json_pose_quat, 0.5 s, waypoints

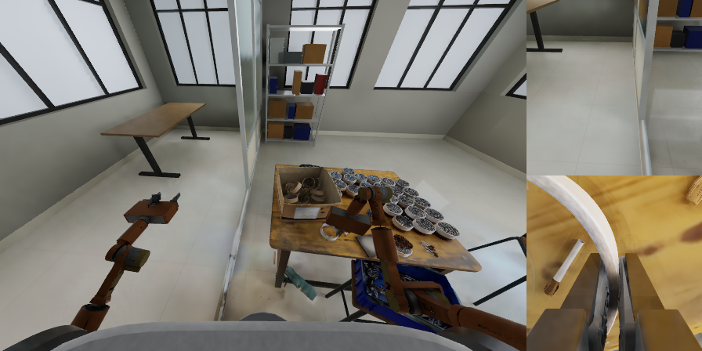R 492 -369 44, 0 0 -100, -39 -92 0, 3. L 590 446 205, 99 -2 -16, -2 -100 -1, 84. Base. Camera 117 0 719, 77 0 -64, 0 -100 0
{"right": {"position": [0.492, -0.369, 0.044], "rotation": [0.002, -0.980, 0.198, -0.001], "gripper": 0.003}, "left": {"position": [0.590, 0.446, 0.205], "rotation": [0.003, 0.762, -0.011, 0.648], "gripper": 0.084}, "base": [0.000, 0.000, 0.000]}

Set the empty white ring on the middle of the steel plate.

{"right": {"position": [0.457, -0.491, 0.043], "rotation": [0.002, -0.980, 0.198, 0.002], "gripper": 0.000}}
